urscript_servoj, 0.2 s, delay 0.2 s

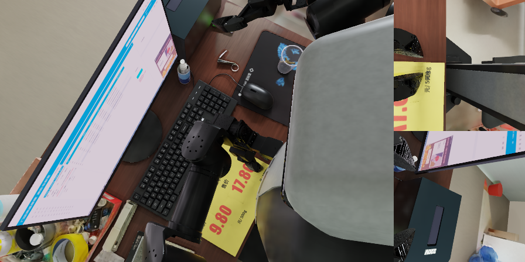R joints 18 -6 -27 -154 18 70 59, 380 -331 252, 79 22 -57, 26 -96 0, 92. L joints -34 13 -87 -90 -24 -12 -89, 48 -71 17, -61 1 -79, 2 100 0, 26. Camera 201 90 889, 9 -17 -98, -88 -48 0
servoj([0.3182, -0.1092, -0.4741, -2.6896, 0.3225, 1.2288, 1.0373]) # right
rq_move(0) # right
servoj([-0.5922, 0.2336, -1.5123, -1.5769, -0.4135, -0.2100, -1.5456]) # left
rq_move(183) # left

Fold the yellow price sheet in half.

servoj([-0.6703, 0.2273, -1.5574, -1.5625, -0.3461, -0.2131, -1.5170]) # left
rq_move(127) # left
